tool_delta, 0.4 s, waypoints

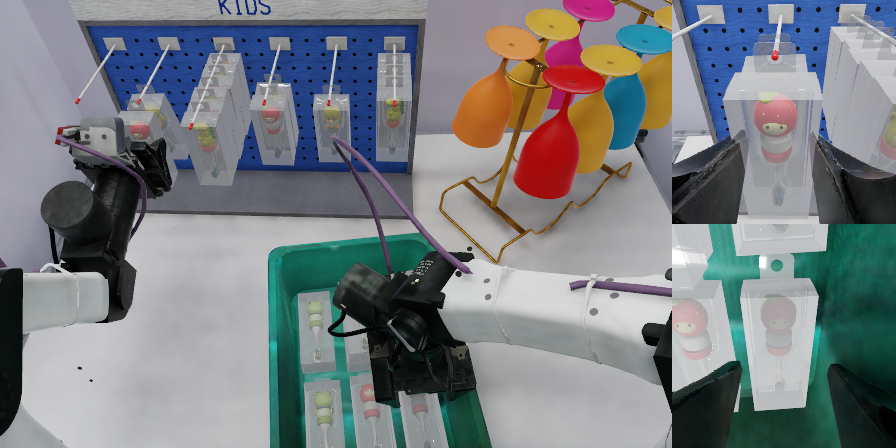R 84 689 292, 7 97 23, 99 -9 8, 62. L -301 502 593, 6 -25 97, 100 0 -6, 47. Camera 751, -3 76 65, 100 4 0

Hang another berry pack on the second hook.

R499498505500500500499 L496499505500499500488
